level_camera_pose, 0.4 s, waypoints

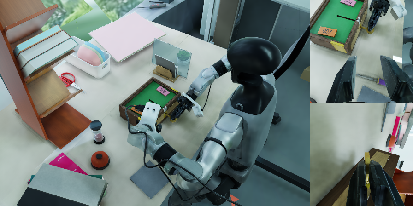R 77 970 750, -62 53 -57, -34 -84 -42, 6. L 3 835 616, 28 64 72, 93 0 -37, 32. Camera 1012, 0 76 65, 100 0 0
R519743437438553443466416458006 L501709404528564572593500463032

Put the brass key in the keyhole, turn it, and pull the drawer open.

R529743429439553442466416458000 L501708404528564572593500463032
